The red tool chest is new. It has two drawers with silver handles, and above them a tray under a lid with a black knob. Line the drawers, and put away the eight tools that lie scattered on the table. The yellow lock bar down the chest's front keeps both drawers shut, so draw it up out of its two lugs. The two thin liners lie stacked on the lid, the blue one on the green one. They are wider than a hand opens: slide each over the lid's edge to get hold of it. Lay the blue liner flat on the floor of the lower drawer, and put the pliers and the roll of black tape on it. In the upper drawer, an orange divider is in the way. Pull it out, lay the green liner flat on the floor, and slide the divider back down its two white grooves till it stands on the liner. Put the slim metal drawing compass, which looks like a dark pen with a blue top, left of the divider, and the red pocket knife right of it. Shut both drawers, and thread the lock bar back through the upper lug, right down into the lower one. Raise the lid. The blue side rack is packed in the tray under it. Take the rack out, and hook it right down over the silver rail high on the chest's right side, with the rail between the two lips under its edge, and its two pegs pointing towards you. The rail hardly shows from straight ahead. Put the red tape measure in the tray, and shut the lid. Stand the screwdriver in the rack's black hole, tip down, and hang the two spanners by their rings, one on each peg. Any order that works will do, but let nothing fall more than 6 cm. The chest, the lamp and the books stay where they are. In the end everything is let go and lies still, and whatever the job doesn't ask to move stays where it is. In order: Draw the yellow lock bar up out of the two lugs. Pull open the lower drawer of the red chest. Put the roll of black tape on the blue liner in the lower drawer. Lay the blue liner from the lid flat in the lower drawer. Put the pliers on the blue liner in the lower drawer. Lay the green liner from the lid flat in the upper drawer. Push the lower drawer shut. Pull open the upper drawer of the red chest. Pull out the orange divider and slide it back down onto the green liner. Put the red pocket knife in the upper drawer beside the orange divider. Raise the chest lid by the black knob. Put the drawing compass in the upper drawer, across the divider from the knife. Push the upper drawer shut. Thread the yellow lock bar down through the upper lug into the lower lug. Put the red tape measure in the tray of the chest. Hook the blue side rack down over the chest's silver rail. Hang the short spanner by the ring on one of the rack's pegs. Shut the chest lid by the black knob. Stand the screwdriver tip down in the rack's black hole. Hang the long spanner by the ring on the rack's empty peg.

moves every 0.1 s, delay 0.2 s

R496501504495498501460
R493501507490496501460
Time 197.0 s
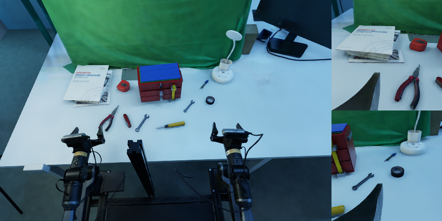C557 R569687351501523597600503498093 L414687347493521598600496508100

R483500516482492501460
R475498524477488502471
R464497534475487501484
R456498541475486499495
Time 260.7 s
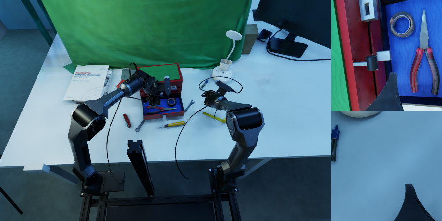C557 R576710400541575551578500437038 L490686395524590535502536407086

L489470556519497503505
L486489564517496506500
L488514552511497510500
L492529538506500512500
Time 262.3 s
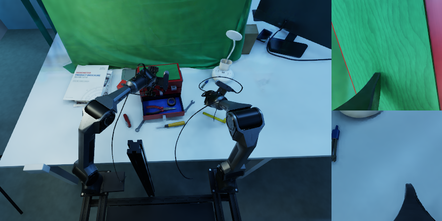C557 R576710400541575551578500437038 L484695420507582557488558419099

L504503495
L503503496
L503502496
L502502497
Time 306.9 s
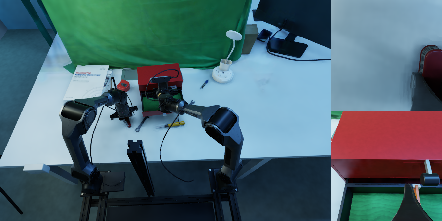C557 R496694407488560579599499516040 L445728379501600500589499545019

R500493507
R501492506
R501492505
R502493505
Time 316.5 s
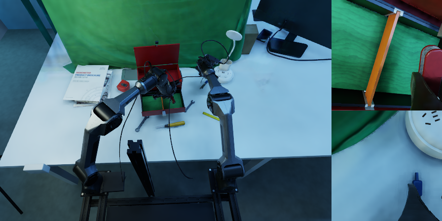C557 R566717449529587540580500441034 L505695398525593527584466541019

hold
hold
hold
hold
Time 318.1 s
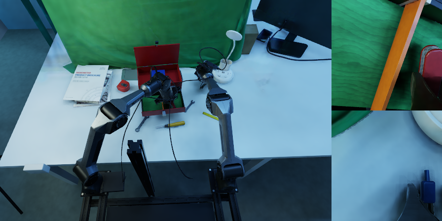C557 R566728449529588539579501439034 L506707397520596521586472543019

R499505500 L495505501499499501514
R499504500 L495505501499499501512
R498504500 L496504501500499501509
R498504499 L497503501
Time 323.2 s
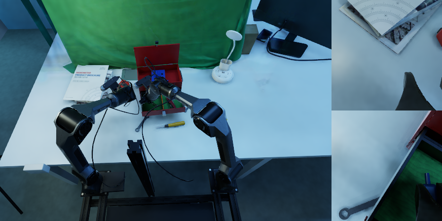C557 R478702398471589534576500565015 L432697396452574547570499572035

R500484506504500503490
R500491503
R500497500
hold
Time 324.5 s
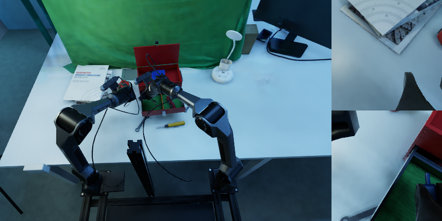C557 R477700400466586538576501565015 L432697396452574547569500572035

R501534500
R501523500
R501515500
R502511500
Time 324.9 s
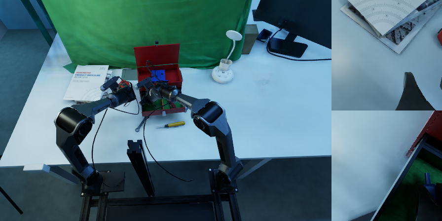C557 R477708400466586538576501566015 L432697396452574547569500572035

R502510499
R502510499499501499514
R502511499499501499512
R502509499499501499509
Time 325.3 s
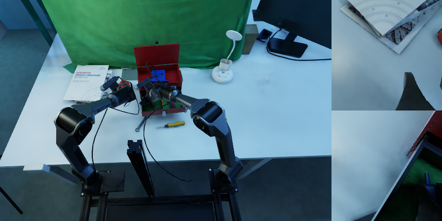C557 R477709400466586538576501565021 L432697396452574547569500572035

R502507499
R501504499
R500502500
R500502500
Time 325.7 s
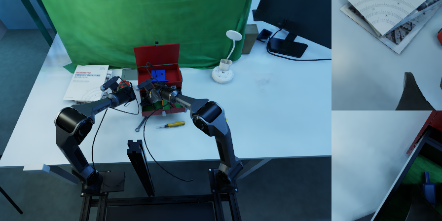C557 R477710400467586538576501565026 L432697396452574547569500572035

R500502499
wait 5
R500489499
R501477499
R508467497497503502500
R514458496496507504500
R529460494491517510500 L510500495500502500500
R540467492487525515500 L520499490500505500500
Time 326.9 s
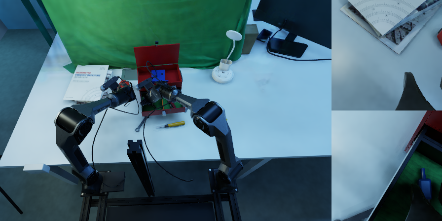C557 R480706399469588536578501563026 L432697396452574547569500572035

R549476489483530517511 L538498482500510500500
R551482487482531517511 L552498474500514500500
R551483485481531517505 L561498468499516500500
R550482485482531517500 L565498466499517500500
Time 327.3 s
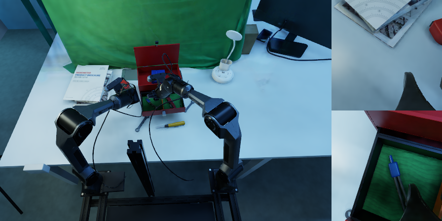C557 R494699397467589532591522534036 L442696392456574551575499566035

R550482485482531518500 L566497464499517500500
R549482485482530518500 L568497464499516499500
R548484485483530518500 L569498465499516500500
R547487484483530517500 L570500465498517500500
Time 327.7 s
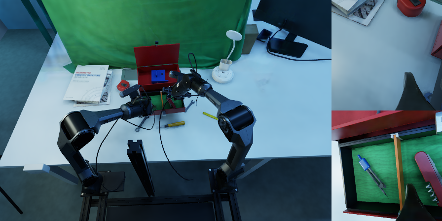C557 R512695393463589526591540493036 L464693382468574560587499549035

R546492484483530517500 L568502467498518501500
R546495484482530518500 L566504469498519502500
R545500485483530518500 L554512480499518503500
R543504485483530518500 L543519491499516503500
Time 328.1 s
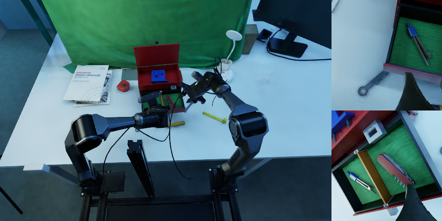C557 R528694389458588523574548454036 L487692373482574565595497530035

R542509486483530518500 L527523503499513502500
R541512486484530518500 L518524511500511500500
R541514486484530518500 L511517509500508500500
R541515487484530518500 L505512505499505501500
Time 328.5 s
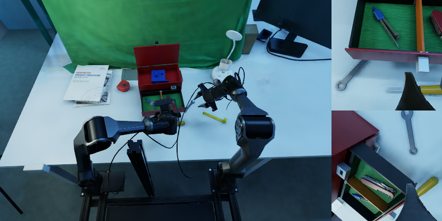C557 R546699385451584523538545419036 L498697373491574567599498516035

R541517488484530518500 L502509501499503502500
R541519488483530518500 L502508499499503502500
R540519489483530518500 L502508499
R540519489483530518500 L502508499
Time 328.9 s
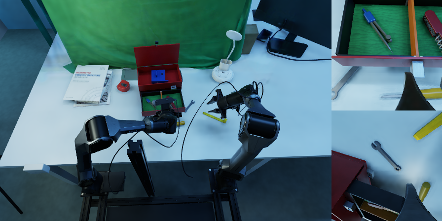C557 R562706382447580526500531405036 L498698374492574567599498515035

R539518489484529518500 L501507499
R538516490485528517500 L500505499
R528511492489522514500 L500502500
R519507495492517512500
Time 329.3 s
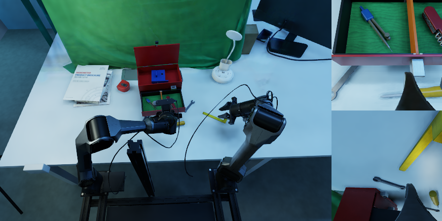C557 R575713379444578529468512406036 L498700373492574566599499513035

R509500499497510508500
R502496501499505505500
R498493502501502504500
R497493502501501503500
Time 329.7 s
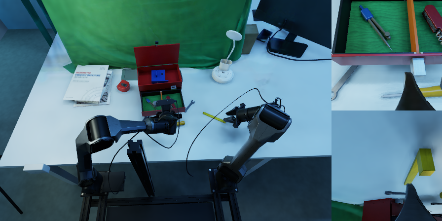C557 R580716377443576531454502411036 L498700373492574566599499513035

R497493502501500503500
R497493502501500503500
R498494502
R500496503
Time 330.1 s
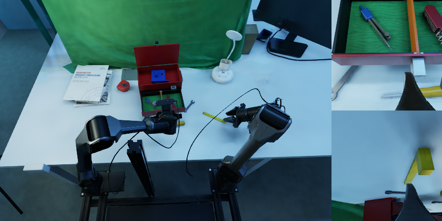C557 R579715377441575530454500411036 L498700373492574566599499513035

R501497503
R501498502
hold
hold
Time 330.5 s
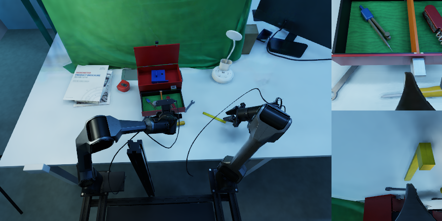C557 R579714378441574531454501411036 L498700373492574566599499513035

hold
R500507499 L500507504
R501514498 L500514509
R501522497 L499517515
R501529497 L497516519
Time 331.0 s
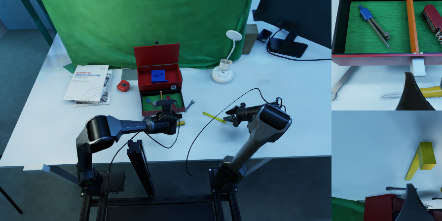C557 R579715378440574531454500411036 L499702374493574567599500512035

R501529497 L496509525
R501526497 L496504530
R500518498 L496499537
R500511497 L496496544
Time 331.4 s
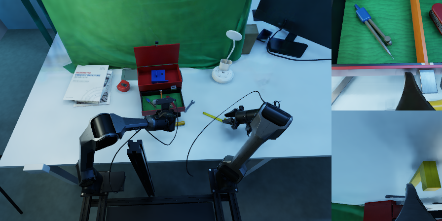C557 R579722378440573531454500411036 L497707381492575566599500512035

R500507497 L497496536
R499506497 L497496535
R499506497 L498496533
R499506497 L500496528
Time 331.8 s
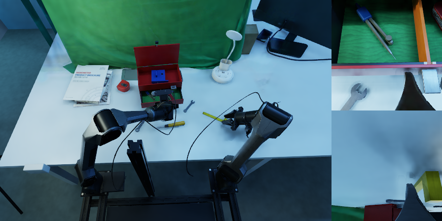C557 R580724378440574532454501411036 L495707395491575566599501512035

R499505497 L499496526
R500503498 L499496522
L500496519
R500500500500500500465 L500496516501499498500
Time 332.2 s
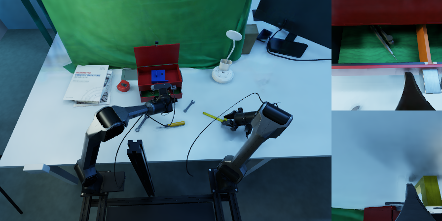C557 R580725377441574531454501411036 L494707403491575566599501512035

R500500500500500500465 L500496514
R500500500500500500480 L500496512
R500500500500500500488 L500496511
R500500500500500500488 L501496511
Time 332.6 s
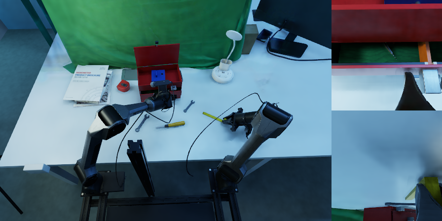C557 R580725377441574531454501411014 L493707407491574566599501513035

R500500500500500500488 L501496511
L500496510
L501496507
L501496505
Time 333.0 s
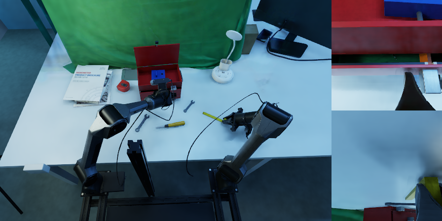C557 R580725377441574531454501411014 L493707410491574566599501513035

L501496503
L502496502
L502496502
L501496503
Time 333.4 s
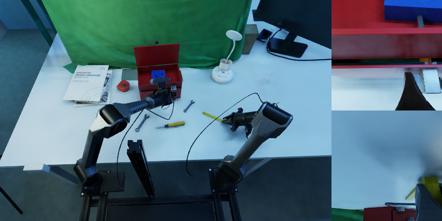C557 R580725377441574531454501411014 L493707410491575566599501513035

L501496502
L501497501
L501497501
L501498501
L501498501
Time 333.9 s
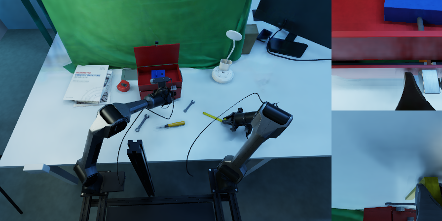C557 R580725377441574531454501411014 L493707411491575566599500513035

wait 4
R500488500 L502497488
R500477500 L503495477
R491465503504494495490 L502483468500501501500
R481457507508488489490 L503473461
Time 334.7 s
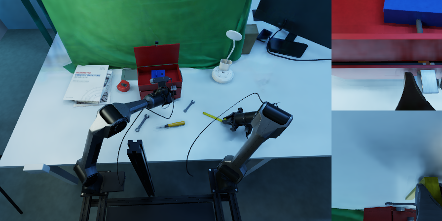C557 R580722377442575532453501412014 L493705408492575566599499513035

R472456513512480483490 L497456473499504502500
R466458516514476479490 L489446487498506502500
R465461517516475476490 L480437499496508503540
R467462518517475475490 L476430506496510502540
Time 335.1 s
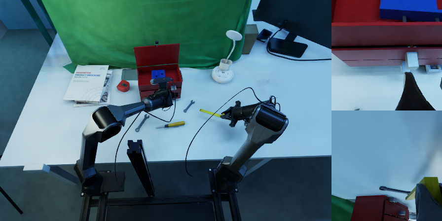C557 R570710380448580530475519405014 L494690402496574567600498507042

R469462519518476475490 L463439516496511503539
R469462520518476475490 L453451522496512503520
R469461521519476474490 L444472530496512504508
R468459522520476474490 L439487535496512503500
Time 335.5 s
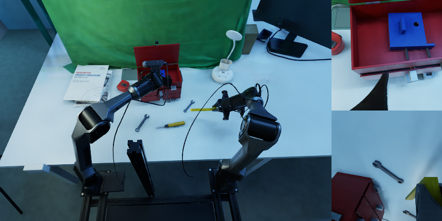C557 R559702383458586530507536407014 L484671408502576565600499498088

R468458522520476475490 L438496538496512503500
R468457522520476475490 L440497539497513501500
R468456522520476475490 L443502539497513501500
R468455522521477476490 L446512540497514501500
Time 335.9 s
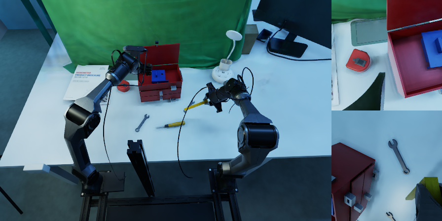C557 R548692388472589536544545422014 L460667421506579560599502487089

R467454522521477476490 L456535534496515501500
R467453522522476476490 L464553527495515502500
R466453522522476476490 L479569519495514501500
R466456522520476476490 L490579513495513501500
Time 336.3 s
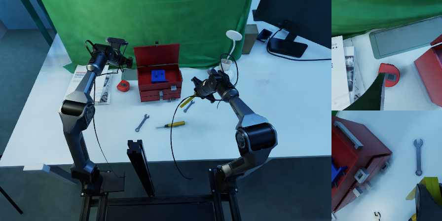C557 R537681393483587547575542449014 L440674434514581557597502474089

R465457521519476476490 L496582508495512500500
R466457520519475475490 L497579506496511500500
R466457518519475475490 L498562504497508500500
R467457518519475475490 L499547503498506500500
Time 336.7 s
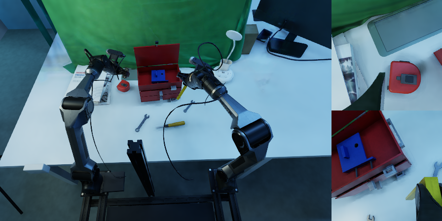C557 R525670400488579560594528481014 L436699437520584550592501461089

R473464516517479479490 L501527500498504499500
R479470513515483482490 L502514498
R487486514510490489490 L504508497
R491497517507495495490 L504507496
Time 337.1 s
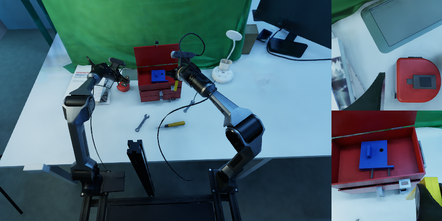C557 R515662405489572569599506510014 L435709439523584549590501456089

R493503517505497499490 L504507496
R494504516505498500490 L504507496
R498499512505499500490 L503507496
R500495508504500500490 L503505497
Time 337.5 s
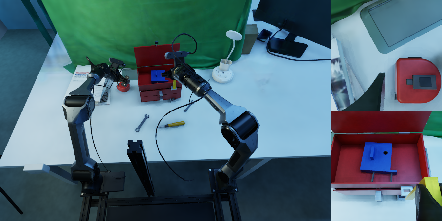C557 R512665408489570570599501515014 L435710438523584548590501456089

R501492506504500501490 L502503498
R501490505504500501490
R501490504504500501490
R500490504504500501490
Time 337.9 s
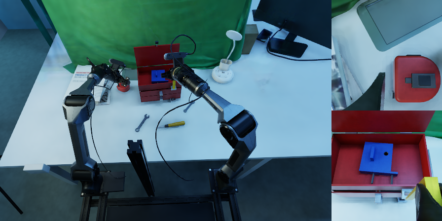C557 R512667409489570570599500515014 L435711438524585547590500456089

R500491503503500501490
R500493502
R500494501
R500494501
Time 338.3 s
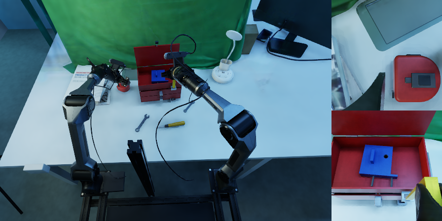C557 R512666410489569572599500515014 L435711438524585547590500456089

R500495501
R500496500
R500497500
R500497500
R500498500
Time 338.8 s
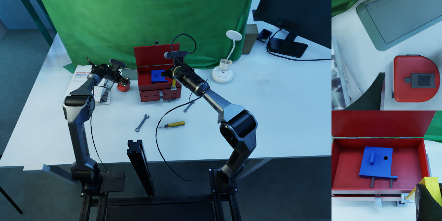C557 R512665411489568572599500515014 L435711438524585547590500456089

hold
hold
hold
hold
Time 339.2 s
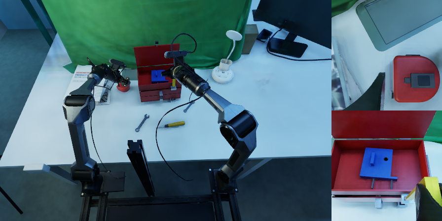C557 R512665411489568572599501515014 L435711438524585547590500456089

R499503499501500500490 L500507501500502500500
R498505499502499500490 L500514502500504501500
R498509499 L500523502500504501500
R498514499 L498530502
R499517499 L497529502
R499517499 L496526502
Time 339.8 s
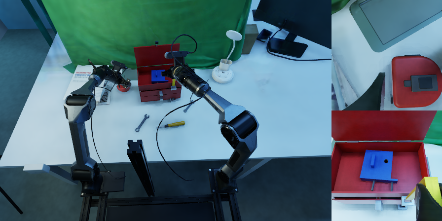C557 R512666411488566574599501515014 L437718438526585546587500451089

R499513498 L496516502
R500509498 L495507502
R499507499 L495502502
R499506499 L495500502
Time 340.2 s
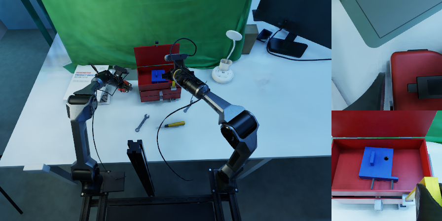C557 R512668411488566574599501515014 L437723438526585546587500451089

R499505499 L495500501
R499505499 L495500501
R499505499 L496500501500499500460
R499504499 L497501501500499500460
R499503499 L498500501500499500460
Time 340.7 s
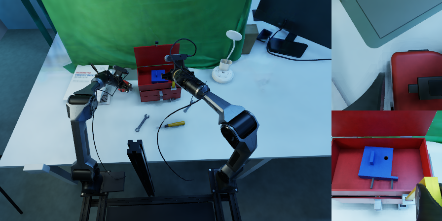C557 R512669411488566574599501515014 L436723438526585546587500451070

R499502499 L499500500500500500460
R499502499 L499500500500500500460
L499501500500500500460
hold
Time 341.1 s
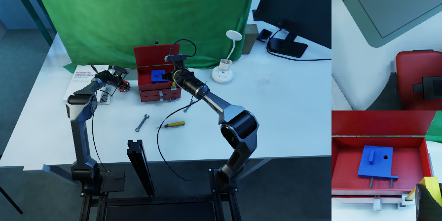C557 R513669411488566574599501515014 L436723438525585546587500451066

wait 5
R500511500
R499521501
R498532501
R498539501
R498542501
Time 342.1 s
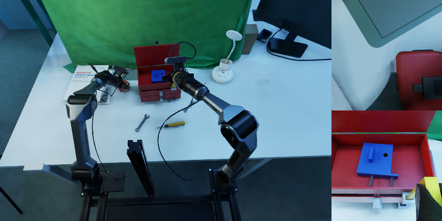C557 R512674411488566574599500515014 L436723438526585546587500452066

R499542501
R499537501
R499531501
R500519501
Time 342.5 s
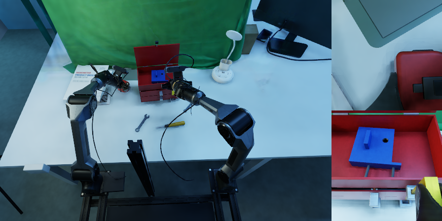C557 R512688411488566574599500515014 L436723438526585546588500452066

R500508500
hold
hold
hold
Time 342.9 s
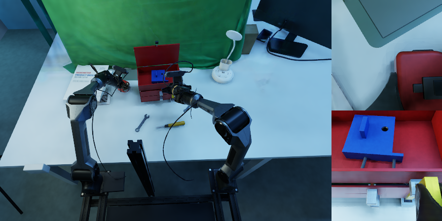C557 R512693411488566574599500515014 L436723438526585546588500452066

R500502501499500500490
R501504501498499500490
R501508501
R500511501
R500513501
R500513500
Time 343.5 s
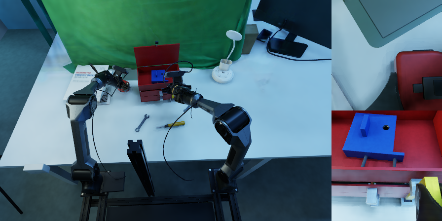C557 R512694411488567574599500517014 L436723438526585546588500452066

R500509500
R500505500
R500504500
R500504500
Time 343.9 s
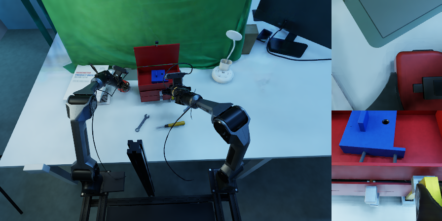C557 R512696411488567573599500516014 L436723438526585546588500452066

R500504500
R500504500
R500503500
R500503500
R499503500
R500503500
R500502500
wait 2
R500501500499500500522
R500499500500500500522
R500499500500501500515
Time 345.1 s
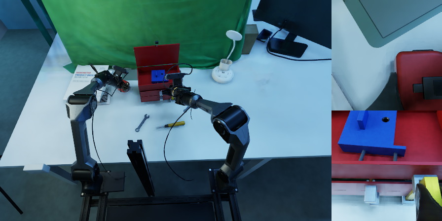C557 R512697411487567573599501517019 L436723438526585546588500452066

R505499501
R506499501
R504499501
R504499501
R504492493
R504484485
